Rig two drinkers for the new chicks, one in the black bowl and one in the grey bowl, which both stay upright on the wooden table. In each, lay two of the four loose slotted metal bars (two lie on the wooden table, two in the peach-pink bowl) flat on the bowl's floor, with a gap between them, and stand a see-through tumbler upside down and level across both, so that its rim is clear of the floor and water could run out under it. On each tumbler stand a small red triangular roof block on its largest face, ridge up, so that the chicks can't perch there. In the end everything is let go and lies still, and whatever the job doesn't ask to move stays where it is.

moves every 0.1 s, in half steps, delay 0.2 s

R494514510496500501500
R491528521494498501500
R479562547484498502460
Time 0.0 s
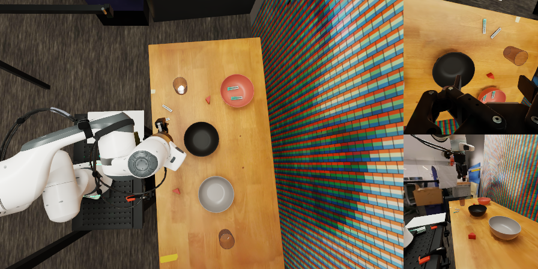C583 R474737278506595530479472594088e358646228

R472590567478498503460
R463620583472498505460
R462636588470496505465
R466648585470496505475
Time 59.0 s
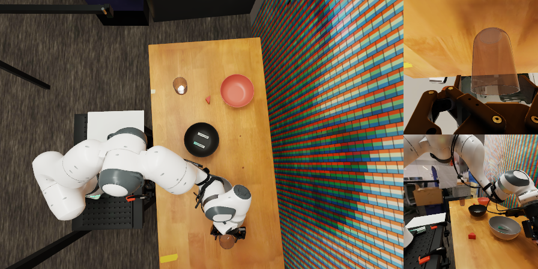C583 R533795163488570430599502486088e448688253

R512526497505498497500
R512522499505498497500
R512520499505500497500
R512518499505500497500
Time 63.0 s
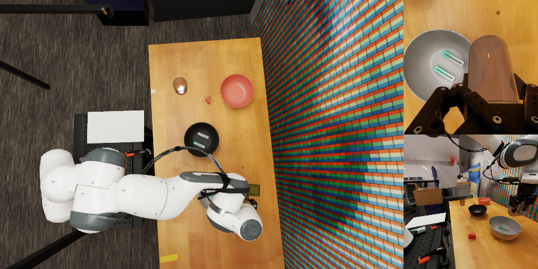C583 R545782221503597525600499492068e439670233

R531570622564496498490
R530578610556496500490
R524582589546498503490
R522584573538498503490
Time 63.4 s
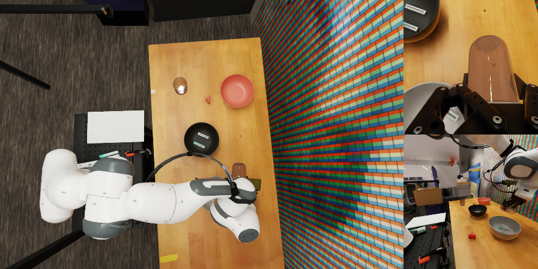C583 R549790241504583556600499494068e444677228

R516580548526498504490
R512574530516500504490
R508560515509500504490
R504546507505500505490
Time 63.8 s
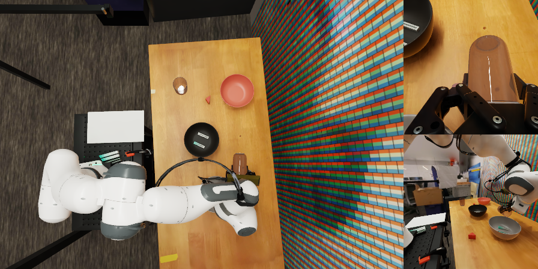C583 R551801249504573568600499495068e450686225

R503528503
R500518502
R500510502
R499508502
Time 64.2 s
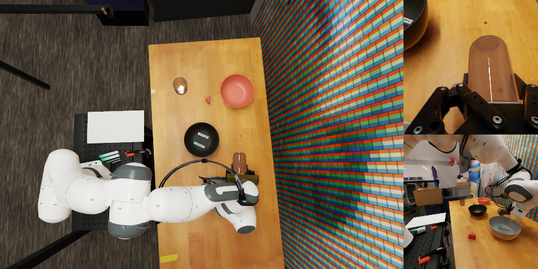C583 R552806250504572569600499496068e452690224

R497508503
R495510503501502506490
R495510503
R497508503
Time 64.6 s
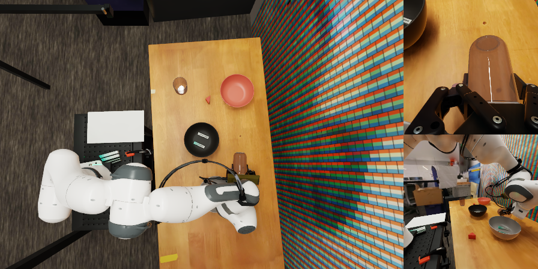C583 R552806250504572569600499496068e452691224

R498504500
hold
hold
hold
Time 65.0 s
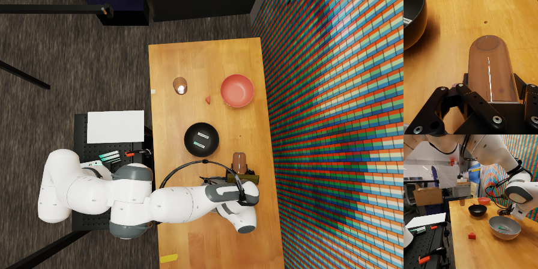C583 R552807250503571570600500495068e453692224

hold
hold
R498500500500500500520
R498500500500498500520
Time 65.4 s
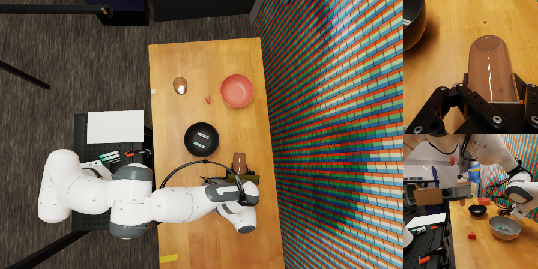C583 R552807250503571570600501495068e453692224

R498500500500498500520
R500500498498500500514
R500502498490500501505
R500502500480500501500
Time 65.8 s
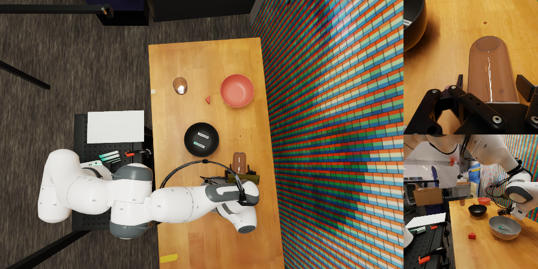C583 R552807251503571570600501495088e453692224

R500504502461500502500
R502502508447500501500
R499496511432500501500
R495492512426500500500
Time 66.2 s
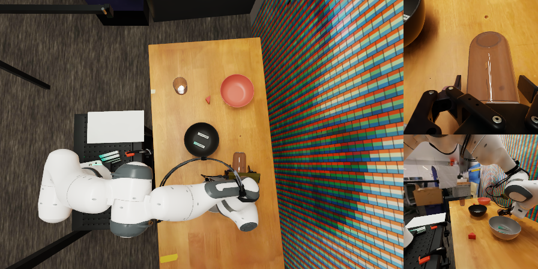C583 R552809250501579561600502496088e452691228

R489488507423502499500
R486488501425502498500
R486488493425502498500
R487488489428502500500
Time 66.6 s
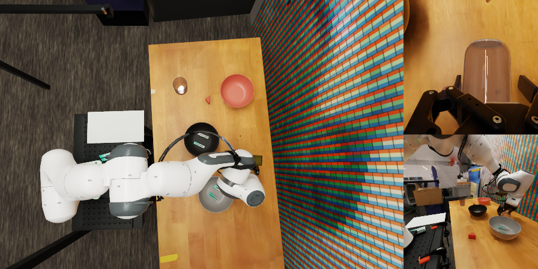C583 R553810253499596528600503496088e450688243

R491488488427502498500
R498492490427500498500
R500496492426500500500
R503498495426498500500
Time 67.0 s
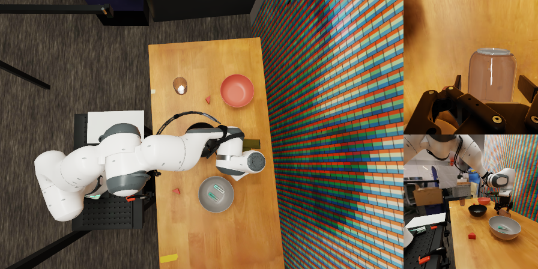C583 R551808253498600492600502495088e447689258

R512496497426498500500
R516494500426498500500
R520494499430498499500
R523492500434496500500
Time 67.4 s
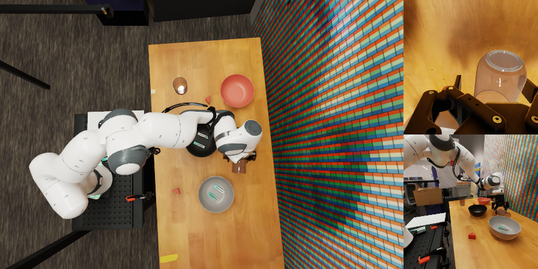C583 R549809253495590457600502493088e444698271

R523494502446496499500
R523492502458494498500
R523492502473494499500
R521488503485496500500
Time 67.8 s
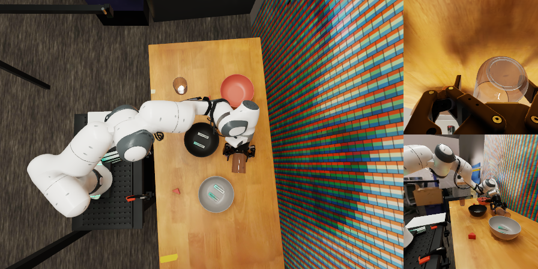C583 R549810253494574433600501493088e444710277

R517484504494496500500
R516482504
R514484505
R509486504
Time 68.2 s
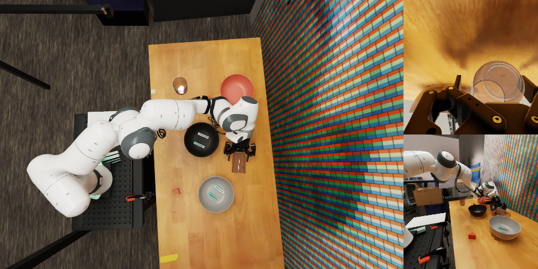C583 R550810253495569428600500493088e445716278

R507490504
R503496503
hold
hold
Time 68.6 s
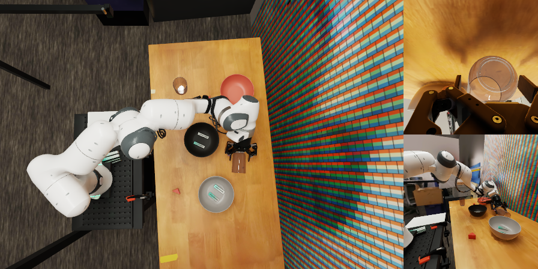C583 R552808253496569428600499494088e445716278

R499504502
R499502502
hold
hold
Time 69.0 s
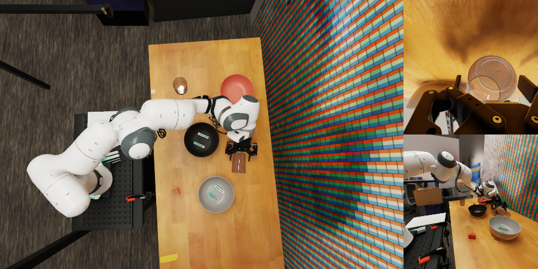C583 R552808253496569428600500495088e445717278

hold
hold
hold
R498500500500500500460
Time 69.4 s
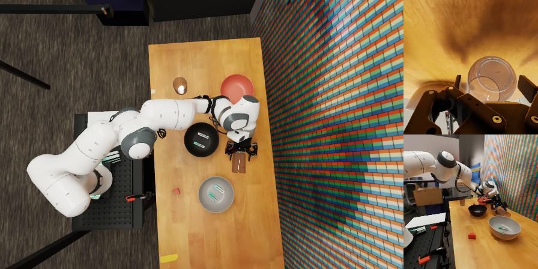C583 R552808253496570428600501495088e445717278

R498500500500500500460
R498500500500500500460
R498500499500500500460
R498500499500500500460
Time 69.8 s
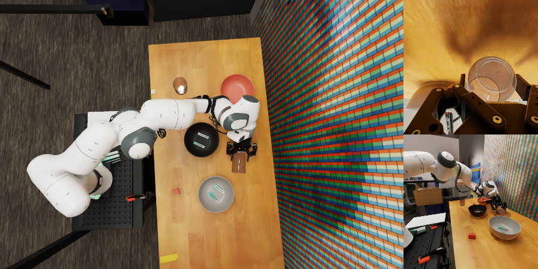C583 R552808254496570428600501495066e445717278

R498500499500500500460
R498480499500500500460
R498458499
R488418484516504500490
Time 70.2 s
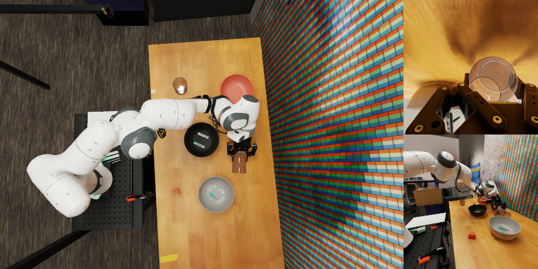C583 R552808254496570428600500495065e445716278

R473384474535508499490
R454372456563514496490
R436372444585516495490
R418394436599518492490
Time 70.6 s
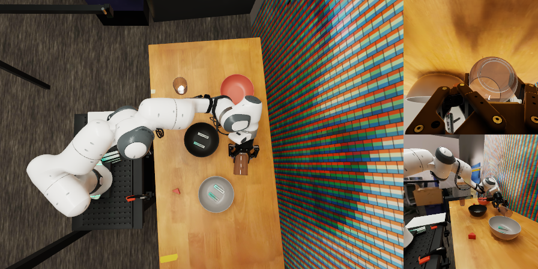C583 R553796250496575434600499493065e443705276

R404414438607518490490
R400436447610516485490
R400446457609516481490
R406450462606516477490
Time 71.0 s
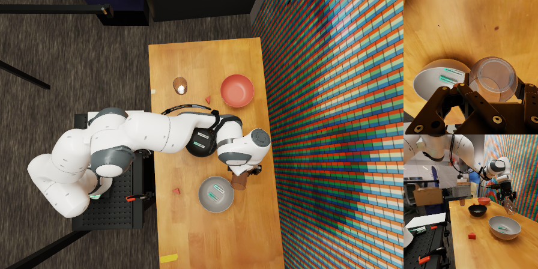C583 R546782236495597475598500482065e437678262

R414452462602516472490
R422456462596516470490
R430462460589516469490
R435476463581514469490
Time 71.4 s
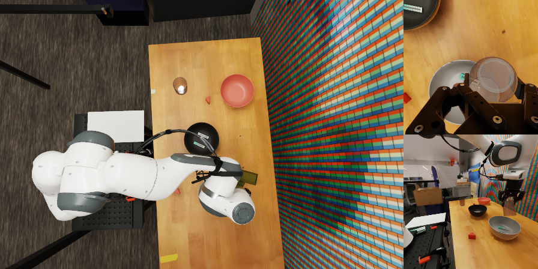C583 R536777226506596528596502473065e430663242

R440488466576514473490
R454522481555510480490
R467550494536506487490
R482574509519502493490
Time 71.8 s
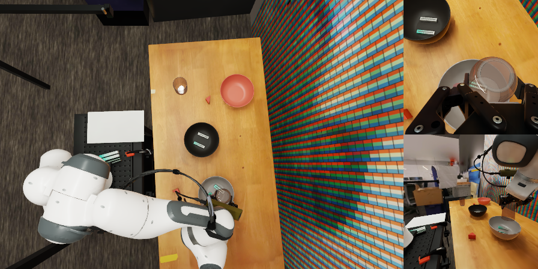C583 R528775217522576562594500465065e428660229

R493588520508500500490
R495584522
R496576516
R499558504
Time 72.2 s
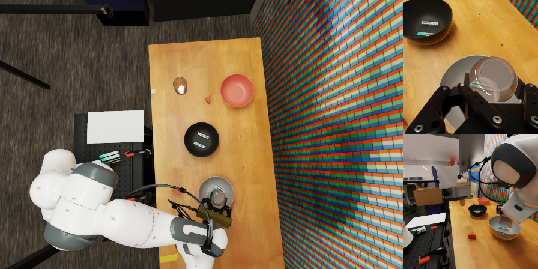C583 R525785217525570567594500465065e431663226

R501544498
R503528495
R505516497
R505508497
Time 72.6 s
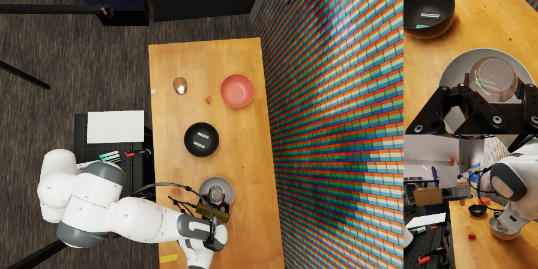C583 R524793218525569568594500466065e435666226

R506506499
R504506499
R504508499
R502506500
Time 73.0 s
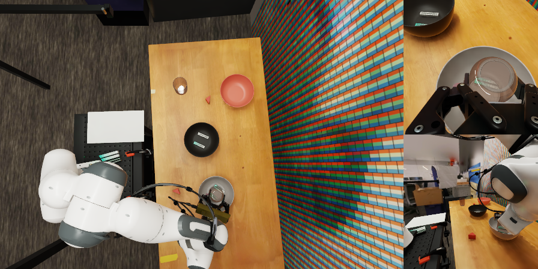C583 R524793218525569567594500465065e436667225

R500504500
hold
hold
hold
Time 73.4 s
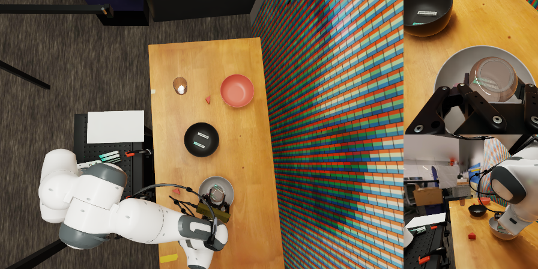C583 R525794218526570567594500465065e436667225

hold
R498500500500500502523
R498500499500500500523
R498500499500500500523
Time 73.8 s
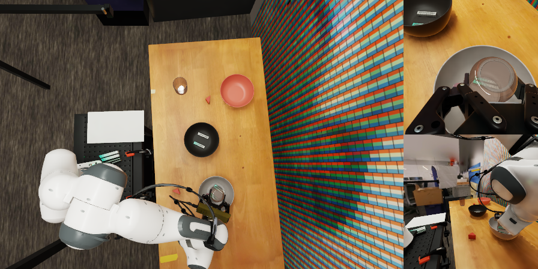C583 R525794218526570567593500464065e436667225

R498500499500500500517
R493482487500500500508
R488464476
R480424452
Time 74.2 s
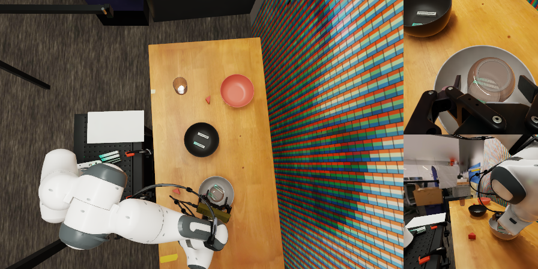C583 R525794218525570567593501464088e435666224

R470384431
R450382488488482503500
R433396552475466508500
R422428623463452509500
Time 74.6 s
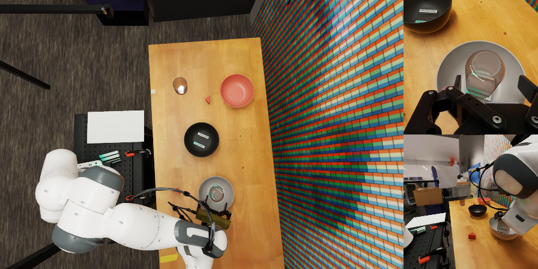C583 R522785209524572565594500466088e431663224

R418456667455446509500
R415478680451444504500
R413488677451444500500
R410492665453444495500
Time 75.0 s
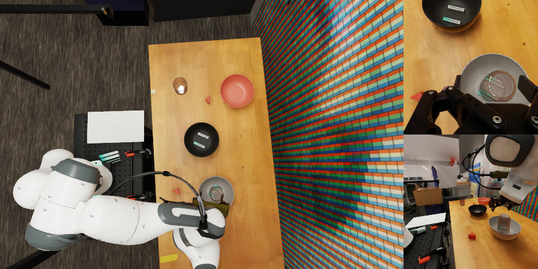C583 R515776226503586551600501491088e419654230

R409492655455446493500
R410492651456446490500
R410494649456446488500
R412496650457444484500
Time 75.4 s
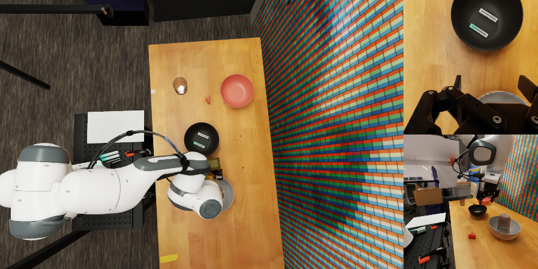C583 R505776251494596526598501520088e409649237

R414498650458444482500
R416500649462444479500
R417502647463446476500
R421504644465446474500
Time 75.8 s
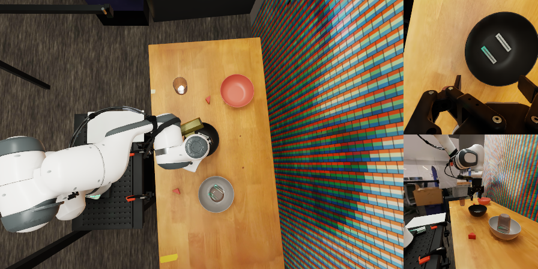C583 R496775275499600500588501547088e401647241

R424506641464446472500
R426508640466446470500
R430510641467446469500
R433516643469446467500
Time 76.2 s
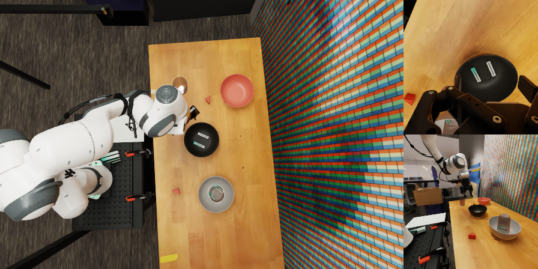C583 R486775299518597483572499570088e398647247

R439520643469446467500
R446522646470448464500
R448522647472448462500
R457524639474452463500
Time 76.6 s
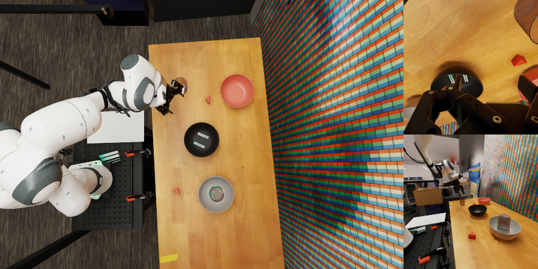C583 R476776322543588480548497587088e397649254

R462526627477456465500
R473524598482468471500
R483524572486476477500
R493518539488486486500
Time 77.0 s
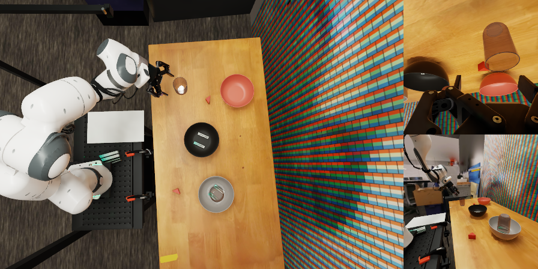C583 R469777343563577486526497597088e397652264

R500514515490494492500
R502510500491498496500
R500506494491498498500
R498506492491498498500
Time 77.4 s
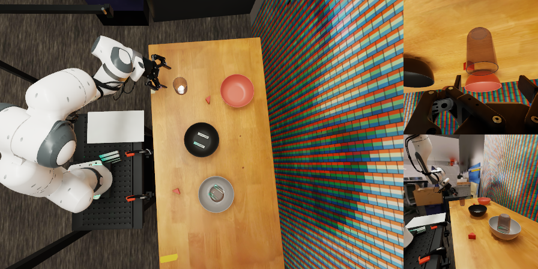C583 R469779348567573488521497598088e398655268

R496508491491498498500
R496508493492498500500
R497506495494498500500
R499504496
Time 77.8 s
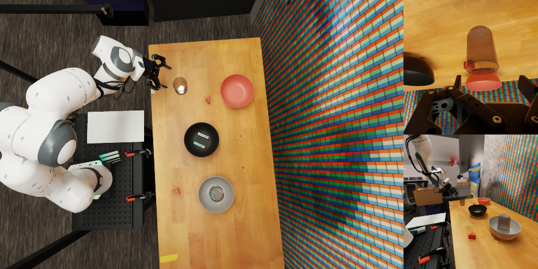C583 R468779348568572487521498598088e398655269

hold
hold
hold
hold
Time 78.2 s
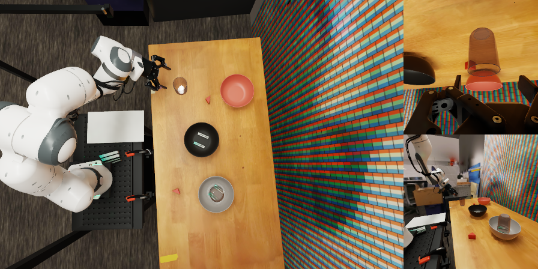C583 R468780347569572486520500598088e398656270

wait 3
R509510502
R517520502
R531540500
R541558498
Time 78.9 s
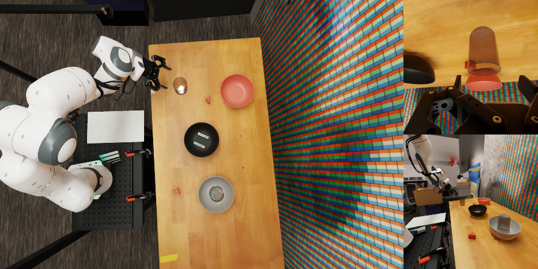C583 R469780347569571486520500598088e399656270

R547568498
R549572498
R546566501
R542560502507500502500
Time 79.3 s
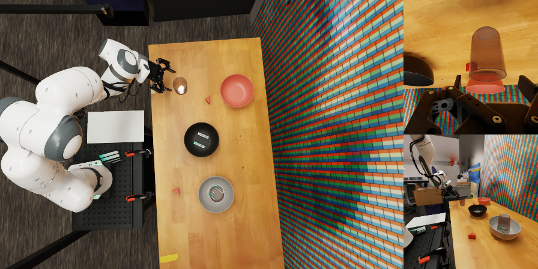C583 R475787345569571484520503598088e402659274

R534550504507500502500
R527544501507502502500
R519536501507502502500
R515530502508500500500
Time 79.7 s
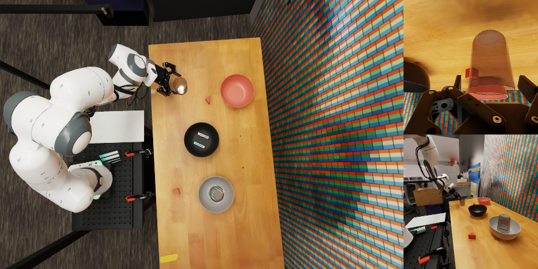C583 R480794344568571484520503598088e405663277

R509522504508500500500
R505516505509500502500
R503510505507500502500
R503508505507500502500
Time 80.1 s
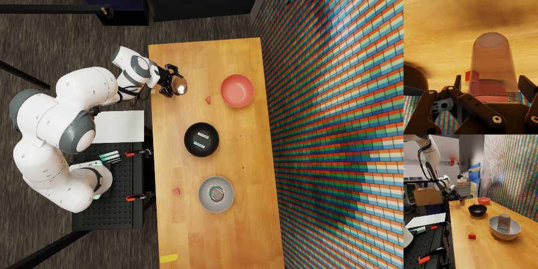C583 R481797344569571484520503598088e407665279

R503508503507502502500
R503508503507502502500
R503508503507500502500
R500506502
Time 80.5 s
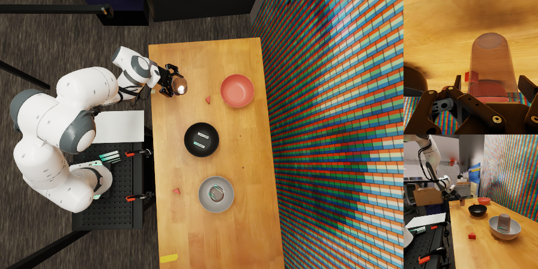C583 R481797344568571485520502598088e407665279

R499504502
R496502501
R494500501
R496500501
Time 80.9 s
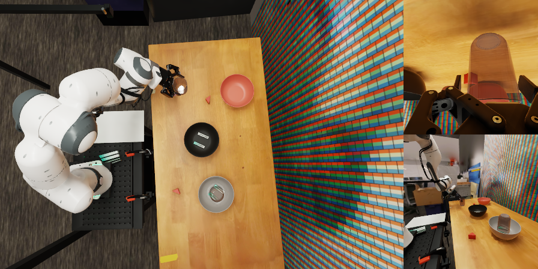C583 R482798344568572486520500598088e408665278

hold
hold
R501498496
R501498496
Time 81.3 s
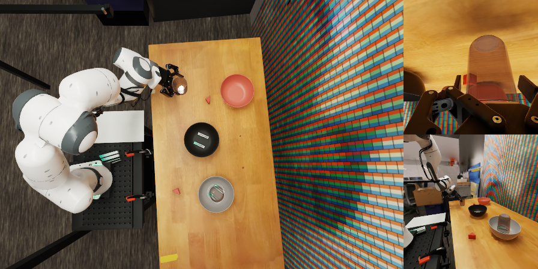C583 R482798345568572487520500598088e408665278

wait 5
R498498499500500498460
R498498499500500498460
R498498499500502498460
R498498499500502500460
R498498499500502500460
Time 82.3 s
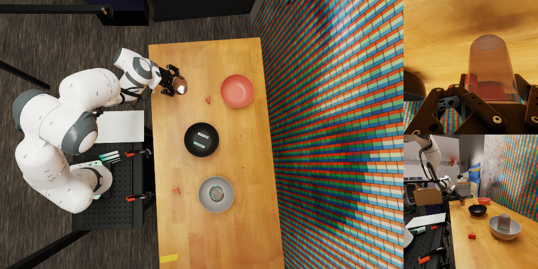C583 R482798345568572487519500598068e408665278

R500498498500502500460
R500478500500502500460
R500458500
R499448490503508522490
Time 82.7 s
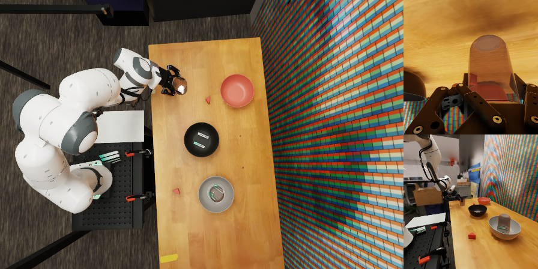C583 R482798345568572487520500598068e408665278

R497444480509514545490
R498456468516518570490
R503470462525518584490
R504486460533518589490
